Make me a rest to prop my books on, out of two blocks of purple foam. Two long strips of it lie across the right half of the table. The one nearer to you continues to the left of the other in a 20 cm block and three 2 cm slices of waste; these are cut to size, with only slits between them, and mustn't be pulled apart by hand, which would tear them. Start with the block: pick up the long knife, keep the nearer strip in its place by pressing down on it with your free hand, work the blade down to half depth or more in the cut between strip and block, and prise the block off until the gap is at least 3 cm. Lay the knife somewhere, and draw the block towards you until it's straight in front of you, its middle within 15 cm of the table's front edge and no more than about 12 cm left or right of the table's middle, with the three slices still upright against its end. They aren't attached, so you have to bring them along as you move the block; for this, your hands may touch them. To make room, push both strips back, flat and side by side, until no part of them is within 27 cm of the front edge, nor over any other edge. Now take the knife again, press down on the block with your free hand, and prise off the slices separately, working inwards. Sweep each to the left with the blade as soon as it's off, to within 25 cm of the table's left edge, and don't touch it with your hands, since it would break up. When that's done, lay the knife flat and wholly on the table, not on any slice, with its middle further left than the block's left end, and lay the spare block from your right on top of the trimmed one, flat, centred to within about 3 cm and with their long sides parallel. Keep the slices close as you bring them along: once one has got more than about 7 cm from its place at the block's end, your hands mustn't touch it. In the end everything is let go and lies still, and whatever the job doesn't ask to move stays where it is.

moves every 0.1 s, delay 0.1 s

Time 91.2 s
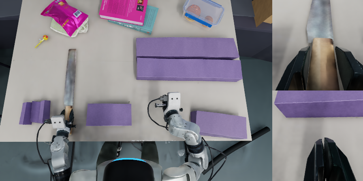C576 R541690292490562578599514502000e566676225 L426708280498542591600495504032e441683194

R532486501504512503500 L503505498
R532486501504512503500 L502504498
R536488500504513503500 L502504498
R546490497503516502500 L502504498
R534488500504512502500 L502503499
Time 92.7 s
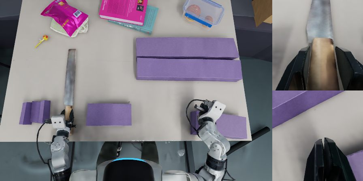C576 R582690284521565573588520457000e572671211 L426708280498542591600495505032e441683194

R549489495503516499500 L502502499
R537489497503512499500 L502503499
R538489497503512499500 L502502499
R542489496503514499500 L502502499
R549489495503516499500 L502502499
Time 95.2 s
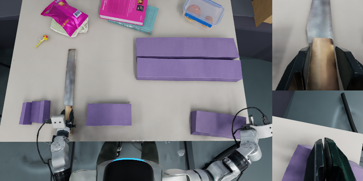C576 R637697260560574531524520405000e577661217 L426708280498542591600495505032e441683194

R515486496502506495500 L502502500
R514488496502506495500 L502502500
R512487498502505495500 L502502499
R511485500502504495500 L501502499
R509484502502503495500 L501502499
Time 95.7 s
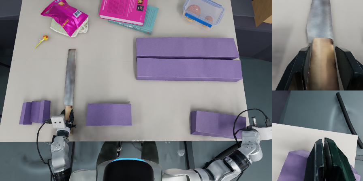C576 R639697257561574527519519404000e577660218 L426708280498542591600495505032e441683194

R509484502502502495500 L501502499
R508485502502502495500 L501502499
R508485502502502495500 L501502499
R506488502502502496500 L501502499
R503493502 L502502499
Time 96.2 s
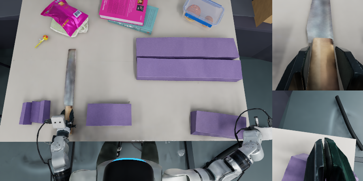C576 R640695257564572527518520404000e577659219 L426708280498542591600495505032e441683194

R502496501 L502502499
R501498501 L501502499
L502502500
L502502500
L501502499
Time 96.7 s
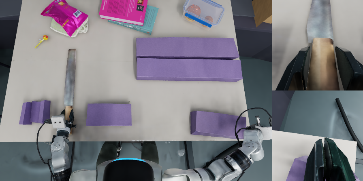C576 R641694258565571527518520404000e577659219 L426708280498542591600495505032e441683194

L501502499
R500500499500500500540 L501502499499500499531
R500500499500500500540 L501502499500500500531
R500500500500500500537 L501501499500500500525
R500500500500500500518 L501501500500500500507
R500500500500500500506
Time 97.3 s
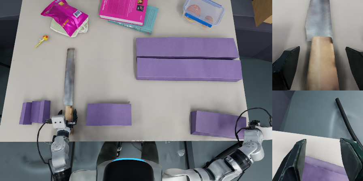C576 R641694258565571527518520404045e577659219 L426708280498543590600495505060e441683194

hold
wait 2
R501509501
R501518502
R501525503
R501529503
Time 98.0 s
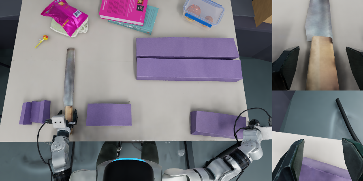C576 R642696258565571527517521404048e577660219 L426709280498543590600495505061e441683194

R496519502 L501487494
R490511500 L501473489
R487504502 L500466487
R484501505 L498462498504505503500
R481502504 L501467506503511503500
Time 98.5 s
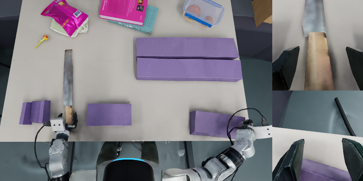C576 R639702259567570526517519403048e575665218 L428703276501547588600493503061e438680192

R470502505 L502470509502515504500
R461503505 L502472509501516503500
R458503506500498502500 L502473509502515503500
R457504505500497503500 L506475509502514502500
R455504505499498502500 L512476509503514502500
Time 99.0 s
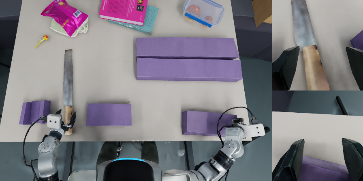C576 R628701261567569526517520404048e571672214 L430696277519551584598496481061e430675195

R457505504 L514478508503513503500
R458506504 L523481507503512503500
R460506503499498502500 L533484507503511503500
R459506503499498503500 L541486506503512502500
R469507502499499503500 L531489504502509502500
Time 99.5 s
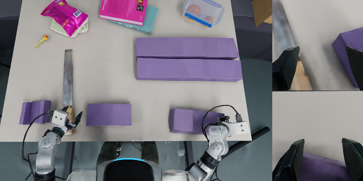C576 R612700263568569527518520404048e564680212 L440692279533552578593497463061e426672199

R477507502499499503500 L531490504502508502500
R482508501 L535489505502509502500
R483508502 L542489505502511502500
R486508502 L531491503502509502500e492495517
R493507501499495501500 L531494502501509501500e493494518
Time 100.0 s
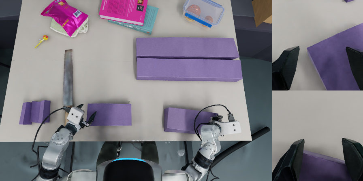C576 R605700263568569527517520404048e561682211 L456690279543554572587498450061e424674207

R500505501499492500500 L535492503501509501500
R504504501500489500500 L543491504502511500500
R504504501500492501500 L532494501501508501500
R504503500500491500500 L531498499500508501500
R504502501501489499500 L535497500500509500500
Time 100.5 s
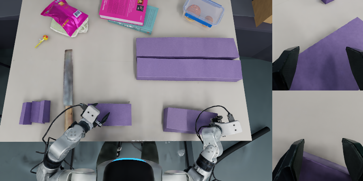C576 R606700264565568534528520406048e562681208 L471689279551557565578500438061e424674219

R506501500501487498500 L542497500500511500500e506499536
R504501501501490499500 L531498500499508499500e503496526
R502501500501490499500 L531499500499507499500
R501502500501489499500 L535496502500507499500
R502502499502487498500 L542496502500509499500
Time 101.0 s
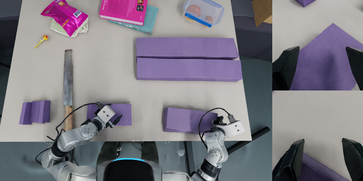C576 R608700264561565545544520412048e565678204 L486690278559559555568501427061e427675231

R502502499501490498500 L530499500498507500500
R502502498501491498500 L530500501498506500500e513496525
R502501498501490498500 L534498502499507500500e517494527
R503502497501488497500 L543496502499509498500
R503502497501491498500 L532497502499506498500
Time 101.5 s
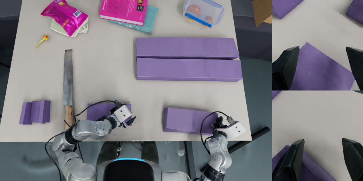C576 R608700264554562557560520422048e566674199 L502690276565561545556501417061e436675244

R503502498501490498500 L530500504499505499500
R503502497501488498500 L532502506500505499500
R504502497501487497500 L535501508501505499500
R504502496502487497500 L527508509
R503502497502487497500 L521512509502499498500
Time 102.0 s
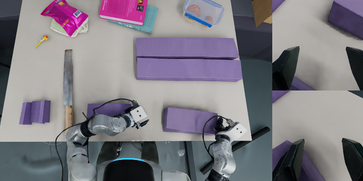C576 R609700265544558568574519436048e568671195 L516694274569564533545498411061e447676251

R503502496501487497500 L517512510503497497500
R503503496500492498500 L511504510503497497500
R503504496500493498500 L510501510503497497500
R503504496501493498500 L510500509503498496500
R503504495500492498500 L511500508503498496500
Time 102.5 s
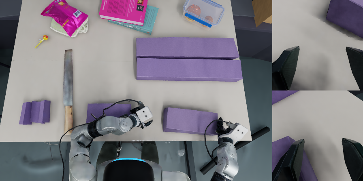C576 R610699265535555576585516450048e569668193 L521702274568565533545499411061e451678250

R503505494500493499500 L510498509503498496500
R502505493499495499500 L510497508502498496500
R503505493 L507494509502497496500
R502506493499492498500 L505492508503497496500
R502507493500486497500 L504490508503498496500
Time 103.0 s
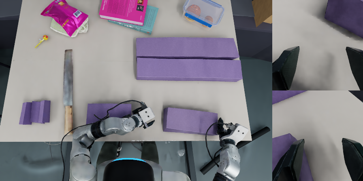C576 R610699266527552581591514460048e570666193 L523705274568566533545498411061e452679249

R503508493501481496500 L504489508503498496500
R503509492500480496500 L504488509503498496500
R503507493501480495500 L503488509503498496500
R503504495502479494500 L503489508503498496500
R503505494502480494500 L502493506502499497500
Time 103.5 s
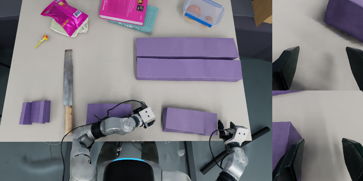C576 R610701265505549587599509489048e572665197 L524704275569564534546498411061e452679249

R503506492501480494500 L501496504
R502507491501482495500 L500498502
R502507491500484496500
R501508490498491498500
R501509488497497500500
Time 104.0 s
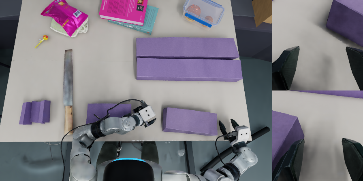C576 R611701266484545588598499518048e575665210 L524703276570562536546499411061e452679250

R498508490497500501500
R499505495
R499502499
hold
R500502498
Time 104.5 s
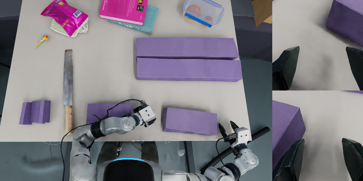C576 R611702264483547587598500519048e575665212 L524702276570562536546499411061e452679250

R499502498
hold
hold
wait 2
R497500499 L509498500
R494500498 L517496500
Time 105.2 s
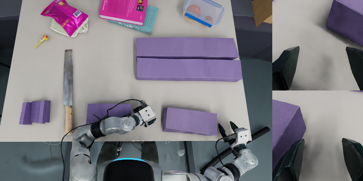C576 R610703264483547586598500519048e575665211 L525702276570562536546499411061e453679250

R492499500 L519497500
R494496503 L515501500
R496496503 L512502499
R497497501 L510501499
R498498501 L506502498
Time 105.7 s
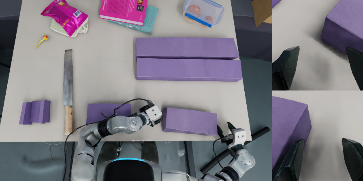C576 R607703263482548586598501520048e574666205 L531700277570561537547499412061e459679251

R497497501 L506502498
R495497501 L508502497
R493497501 L510502497
R493496503 L509502497
R494496503 L506502497
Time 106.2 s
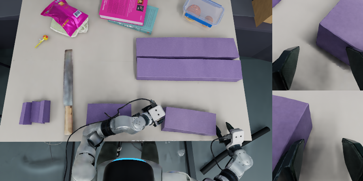C576 R606704263484548586598500518048e573666202 L534700277569562537548500412061e462679252

R495497503 L506501496
R496497502502498501500 L505501495
R496498502 L505501494
R496498502 L505501494
R496497502 L505501494
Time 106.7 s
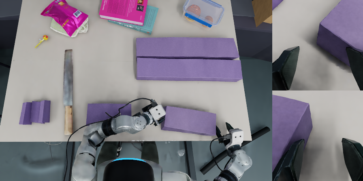C576 R606704263486549586599500517048e573666201 L534701278569562538548501412061e463678252

R496497502 L504501494
R497498502 L504501495
R497498502 L504501495
R498499501 L503501495
R498500500 L504501494
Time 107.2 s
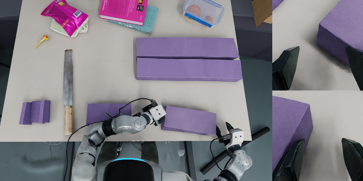C576 R605703263485547587599500517047e573666201 L534701278568562539548501413061e463678252

R498500500 L504501495
R498500500 L503501495
R498500500 L503501495
R498500500 L504500495
R498500500 L503501495
R498500500 L503501494
R498500500 L503501495
R498500500 L504500495
R498489500 L504489494
R498478500 L503478494
R498469501 L504468494
R501465503 L506461495499502497500
R501476503 L506472494498502497500
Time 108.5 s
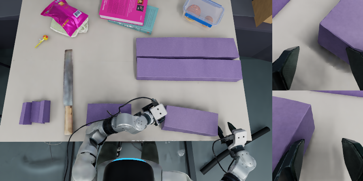C576 R605696262483548586598500519047e574662198 L534695278566564539549503413061e465677253

R501487503 L506485493498502496500
R501496502 L506494493497502496500
R502498501 L507494494498503496500
R502498501 L507494494498503497500
R502498500 L507495494498502497500
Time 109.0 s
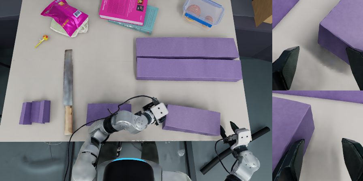C576 R604692263483547587598501519047e574660196 L534691278566564539549503413061e467675255

R501498500 L506495494498502497500
R501498500 L506495495499502497500
L505496494499502497500
L505496495499502497500
L505496495499502497500
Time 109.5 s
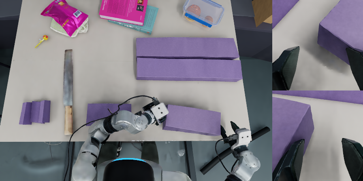C576 R605692263484547587598500518047e574660196 L534691278567564539549502413061e468675255

L505496495499502497500
L505496496499502498500
L505496496499502498500
L505497496499502498500
L505496495499502497500
L505496495499502497500
L505496496499502498500
L505497496
L505497496499501498500
L505497496499501498500
R493491502500498500500 L499488497499501497500
R486482504500497500500 L493479497499502497500
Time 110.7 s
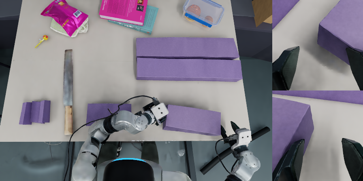C576 R605691263484547587598500518047e574659195 L534690278567564539549502413061e466674255

R480475507501496500500 L488472498499502497500
R478472509501495500500 L487470499500502497500e484481514
R472477511502494500500 L481476499499503496500e472482513
R467481513502493500500 L476482499499503496500
R464485512502493501500 L473487498498503496500
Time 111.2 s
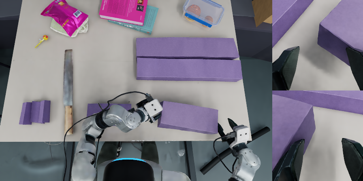C576 R596683266479547586597500524047e574655192 L526681280567562540549503413061e461669259

R463486511502492501500 L472485499499502495500
R460490511502491501500 L468489499499502495500e459491493
R457493510502490501500 L465493499500502496500e456491488
R461497508502492501500 L470494500500501496500
R462499507501493501500 L471494502501501495500
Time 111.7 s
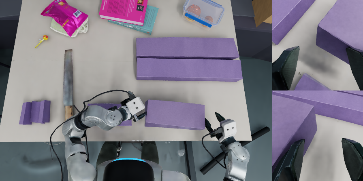C576 R581679271469544584594500535047e574653191 L510679281569561538548501412061e444666256

R459499507501492502500 L467493504501500495500
R460499507501491502500 L468493505502499496500e466491478
R459498507502490502500 L467492507503499497500e464487475
R457499507502490501500 L466492506503500496500
R461500506501492501500 L470493506503500495500
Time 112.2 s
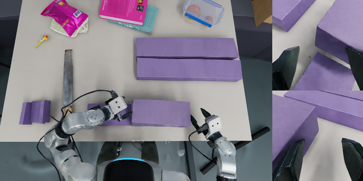C576 R564679275459542581589500545047e574655193 L494680281571560536547498412061e429664246

R459500506501492501500 L468489508504500495500
R458500506500491501500 L466488509505500495500
R460500505500491501500 L468488509505500496500
R459501502500491502500 L467489507506500496500
R456503500500491502500 L465490504505500496500
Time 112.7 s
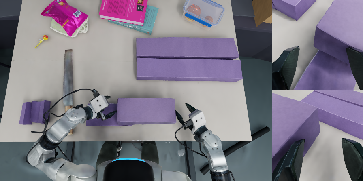C576 R549679280452540578585499553047e576656198 L479680283573557537548495412061e420661232

R452503499500489502500 L461491503506500496500
R451503498500489502500 L460489503506500497500
R451504496500489502500 L459489503507501497500
R450505496500489502500 L459490502507501498500
R450505495500489502500 L459491501506501498500
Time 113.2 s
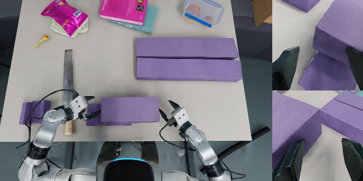C576 R533679282443538573578498562047e577659206 L463680282575553539549494413061e417659221

R451506495499489502500 L459492500505501499500
R451506494499489502500 L460493499505501499500
R456512493499489502500 L465501498504501499500
R461518492499490502500 L469508498503501499500
R474520493499493502500 L482513498
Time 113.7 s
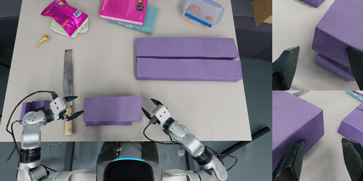C576 R515681283434536566570497571047e574666218 L446681283577549542550497413061e417660217

R485518494500495502500 L492515498
R491509496501497502500 L499508499
R492501497501497503500 L500502499
R492498496501497502500
R492497496500497502500
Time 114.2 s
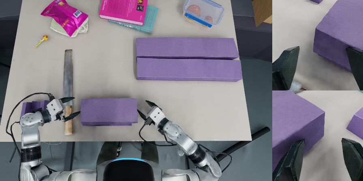C576 R512688283433537564568498573047e572670218 L443685282577548542549498413061e418662217

R500497496501497502500 L493499498
R506497496500497503500 L487499498
R510497498501498503500 L483500499
R510497504 L484500501
R512498506502503499500 L484501502499497502500e496488502
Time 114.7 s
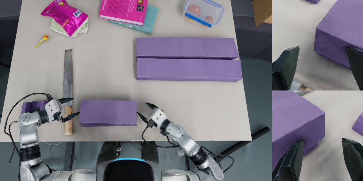C576 R512687280428535559564501577048e573669216 L441685281580546539546497411061e418662218

R513500505501503499500 L485500502499498502500e496487501
R514501505501503499500 L485498502
R513500505501503499500 L485499502500497501500
R513500505501503499500 L485498501500497502500
R513500505501503499500 L484497502500497502500
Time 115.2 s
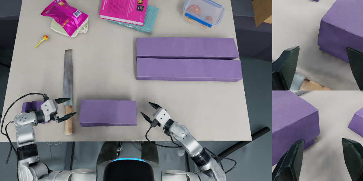C576 R516687280428535559564501577048e574667214 L438686281580546539546496411061e417660219

R511500505501503499500 L487497502500498503500
R508500506501503499500 L489498502500497503500e497489501
R505501505501503499500 L492499501499497503500e497489499
R505502505501503499500 L493497502500497502500
R504501504501503499500 L493498502500497502500
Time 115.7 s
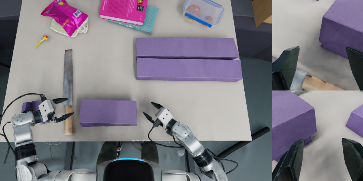C576 R518687280428535560564501577048e575666213 L436686281580546539545497411061e417659219

R504501504501503499500 L492498502500497502500
R504501503501503499500 L494498502
R503501503 L496497502
R502500502 L498498501
hold
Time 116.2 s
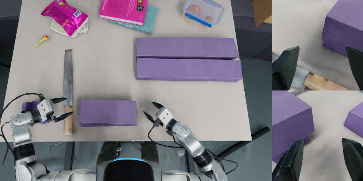C576 R518687281429535561565500576048e575666213 L434685282578547541547498412061e416658219

hold
hold
hold
R510496499500500500536 L492494496500500500522
R521492497500500500536 L485488492500500500522
R527489496500500500523 L482484490500501500512
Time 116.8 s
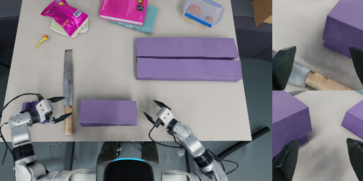C576 R521687281430536562566499575070e575665212 L433684281578548541548497412075e416657219

R524487498501500501505 L484485491
R519487499 L487487493e498486500
R512491500 L492492496e498487499
R510493500 L497497497
R509495499 L501502498
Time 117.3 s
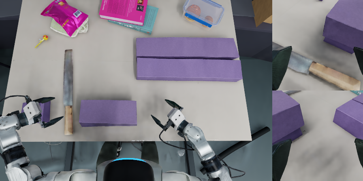C576 R529683280430535562566499575083e577659207 L426678279578548541548498412082e415652219

R510496498 L501502499
R509495499
R509495499
R509496499 Le499492500
R509496499 Le499491500
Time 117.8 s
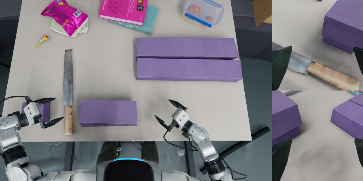C576 R533681279430535562566499575083e577658206 L427679278578547541547497412082e415652219

R506497500
R503498500
hold
hold
hold
hold
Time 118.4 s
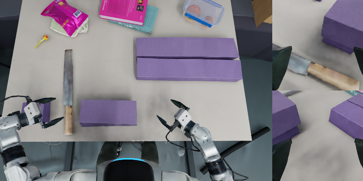C576 R535681279430535563566499575083e577657205 L427679278578547540547497412082e415650219

hold
hold
hold
hold
hold
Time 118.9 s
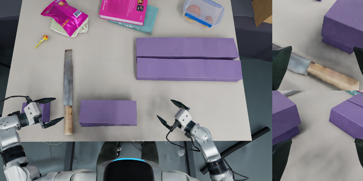C576 R535680279430535562566499575083e578657205 L427679278578547540547497412082e415650219

hold
hold
hold
hold
hold
